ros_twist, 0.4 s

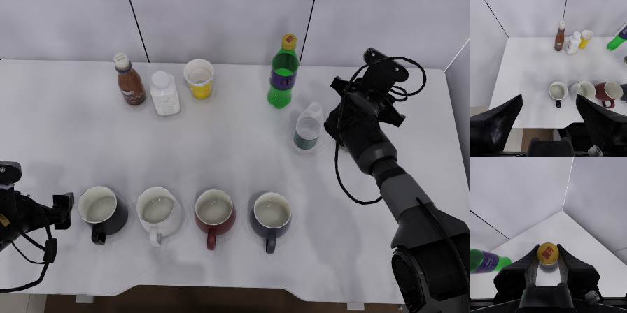R 480 -289 223, 63 -43 -65, -57 -82 -1, 29. L 227 308 264, 60 1 -80, 1 -100 0, 99. Camera 17 -29 947, 40 1 -92, 4 -100 0

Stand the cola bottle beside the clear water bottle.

right_twist: {linear: {x: 0.000, y: 0.000, z: -0.001}, angular: {x: 0.00, y: -0.01, z: 0.01}}
right_gripper: {position: 0.065}
left_twist: {linear: {x: 0.000, y: 0.000, z: 0.000}, angular: {x: 0.00, y: 0.00, z: 0.00}}
left_gripper: {position: 0.100}
